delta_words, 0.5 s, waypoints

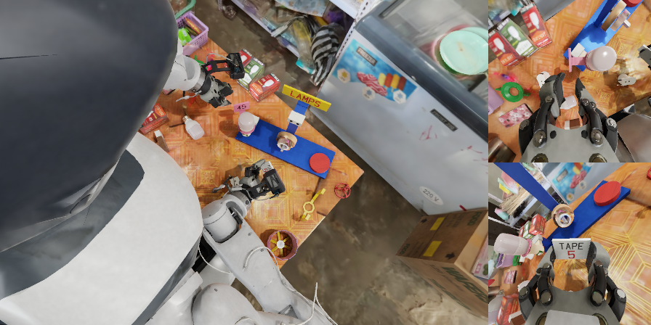R 80 819 215, 58 40 71, 48 54 -69, 62. L -51 727 413, 50 86 11, 25 -2 -97, 17. Camera 925, 1 96 28, 100 -1 0

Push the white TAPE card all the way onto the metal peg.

R right 19 down 5 away 20 ccw 9 tipright 20 close 41 L right 0 tipaway 0 open 1
